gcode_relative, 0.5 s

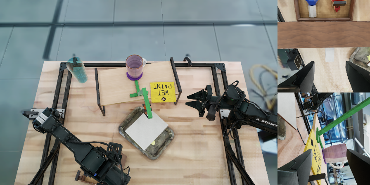R 59 -214 198, 7 100 -4, 24 2 97, 44. L -246 106 206, -3 -17 -99, 98 -22 0, 39. Camera -312 4 1072, 43 1 -91, 1 -100 -1

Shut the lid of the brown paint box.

T1 G91 G1 X11.9 Y8.2 Z-10.2 A-1.0 B-6.1 C2.9 S43.6
